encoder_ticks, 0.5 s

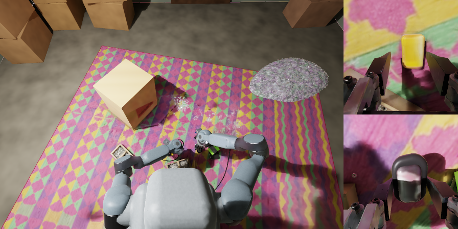R joints 4 51 -88 80 121 -37 32, 385 -234 71, -5 -2 -100, 28 -96 1, 43. L joints 30 -77 47 -73 -125 -24 -75, 364 9 49, 8 11 -99, 77 -64 -1, 44. Camera 48 20 1440, 44 -2 -90, -3 -100 1
2093,2629,1044,2960,3426,1631,2414,43,2384,1168,2580,1217,628,1775,1193,44

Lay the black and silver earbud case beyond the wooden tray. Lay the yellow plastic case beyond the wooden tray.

2046,2800,1094,2891,3622,1745,2575,0,2365,1397,2565,1013,562,1809,1191,45
